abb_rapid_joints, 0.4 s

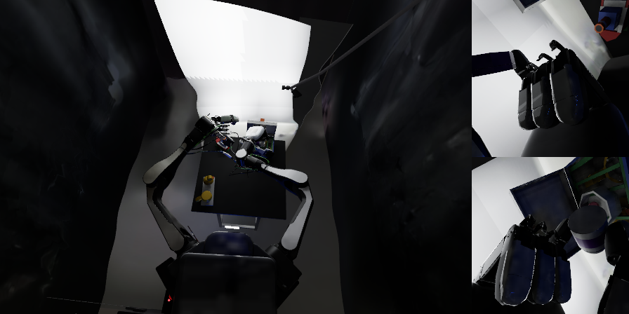R joints -11 -99 87 -90 -76 13, 589 -108 136, 41 4 -91, -87 33 -37, 36, tips 40 103 68, 43 41 74, 23 74 5, 38 72 -9, 49 71 -26. L joints -17 -82 88 27 72 -69, 596 29 305, 69 -72 4, 43 36 -83, 43, tips 33 -106 76, 34 -37 78, 17 -76 7, 31 -76 -4, 42 -80 -24. Camera -171 -5 1272, 51 2 -86, 4 -100 0
T_ROB_R: MoveAbsJ [-10.6,-98.9,86.5,-90.1,-76.0,13.4], vmax, fine, tool0;
T_ROB_R: g_MoveTo 35.9;
T_ROB_R: Set_thumb [39.9,102.6,68.2];
T_ROB_R: Set_index [42.9,41.0,73.7];
T_ROB_R: Set_middle [23.0,74.3,4.5];
T_ROB_R: Set_ring [38.1,71.8,-9.5];
T_ROB_R: Set_little [49.5,70.5,-26.0];
T_ROB_L: MoveAbsJ [-17.5,-82.5,87.5,27.3,72.2,-68.9], vmax, fine, tool0;
T_ROB_L: g_MoveTo 42.6;
T_ROB_L: Set_thumb [32.9,-106.3,75.6];
T_ROB_L: Set_index [33.9,-37.5,77.8];
T_ROB_L: Set_middle [17.2,-76.4,7.4];
T_ROB_L: Set_ring [31.0,-75.6,-3.7];
T_ROB_L: Set_little [42.3,-79.5,-24.2];

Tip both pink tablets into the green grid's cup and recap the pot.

T_ROB_R: MoveAbsJ [-14.2,-81.0,57.7,-88.7,-75.7,47.1], vmax, fine, tool0;
T_ROB_R: g_MoveTo 0.0;
T_ROB_R: Set_thumb [39.9,102.7,68.2];
T_ROB_R: Set_index [42.9,40.8,73.8];
T_ROB_L: MoveAbsJ [-5.3,-71.6,67.0,34.0,69.4,-72.8], vmax, fine, tool0;
T_ROB_L: g_MoveTo 0.0;
T_ROB_L: Set_thumb [32.9,-106.4,75.5];
